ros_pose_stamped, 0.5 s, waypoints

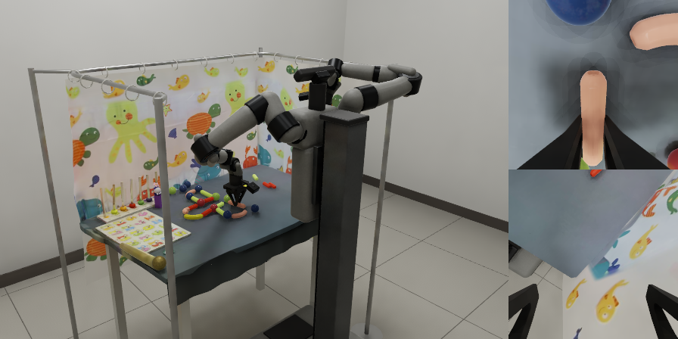R 198 -251 360, 29 1 -96, 62 -76 18, 89. L 340 90 23, 0 -1 -100, -25 97 -1, 17. Camera -1063 1170 821, 72 -60 -34, -64 -77 0
right_pose: {position: {x: 0.1979, y: -0.2511, z: 0.3601}, orientation: {x: 0.929, y: 0.342, z: 0.137, w: 0.047}}
right_gripper: {position: 0.0894}
left_pose: {position: {x: 0.3400, y: 0.0904, z: 0.0231}, orientation: {x: 0.129, y: -0.992, z: 0.005, w: 0.002}}
left_gripper: {position: 0.0166}

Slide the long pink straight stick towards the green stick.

left_pose: {position: {x: 0.3425, y: 0.0919, z: 0.0221}, orientation: {x: 0.130, y: -0.992, z: 0.003, w: 0.000}}
left_gripper: {position: 0.0025}
